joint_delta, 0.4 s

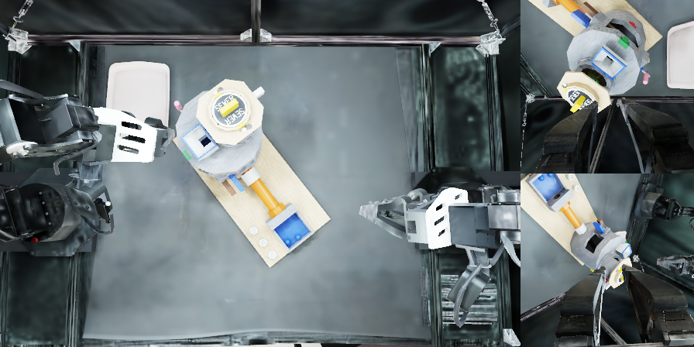R joints 0 -38 22 0 62 -100, 3 -164 352, 1 68 -73, -18 72 67, 18. L joints 21 -20 10 0 75 123, 124 151 315, 14 -38 -91, 25 91 -34, 24. Camera 7 6 846, 10 -2 -99, 0 -100 2

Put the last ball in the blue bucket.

R500500500500500500501 L500327618503372263501
